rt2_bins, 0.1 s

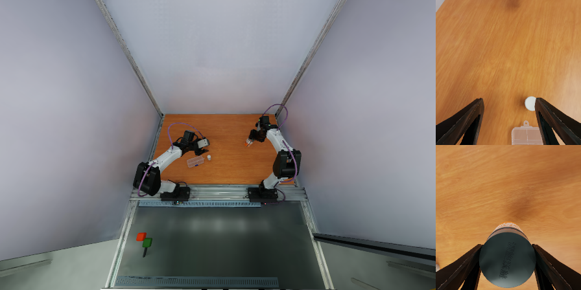R 378 -258 149, 36 19 -91, -18 -95 -27, 50. L 291 96 154, 33 -65 -69, -94 -32 -14, 55. Camera -162 6 967, 50 0 -86, 0 -100 0

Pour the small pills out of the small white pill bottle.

0 129 122 127 124 126 128 233 128 127 128 132 128 127 105
